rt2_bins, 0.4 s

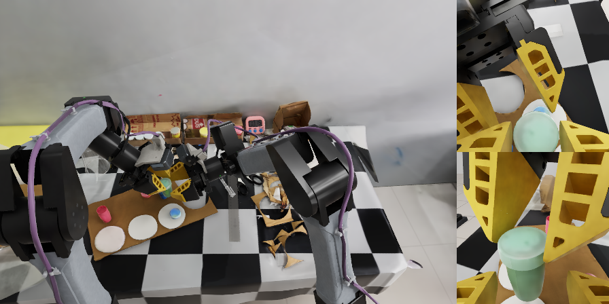R 315 111 116, -31 94 -15, 95 31 -4, 43. L 307 128 146, -14 -66 -74, -98 21 0, 29. Camera -110 2 723, 66 -5 -75, -7 -100 0

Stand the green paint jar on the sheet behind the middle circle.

0 128 129 128 128 128 128 135 128 128 129 128 127 128 212
